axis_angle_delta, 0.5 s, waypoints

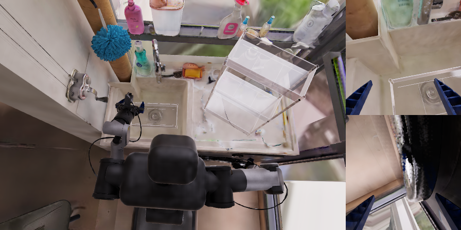R 103 -557 -243, 23 -15 -96, 91 -32 27, 102. L 433 222 81, 79 -11 -61, -14 -99 -1, 102. Camera -2 -22 1209, 31 0 -95, 6 -100 2

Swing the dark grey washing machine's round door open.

right position: -0.5 0.0 -3.9; rotation: 0.03 0.24 -0.97 0.7; gripper: 10.2
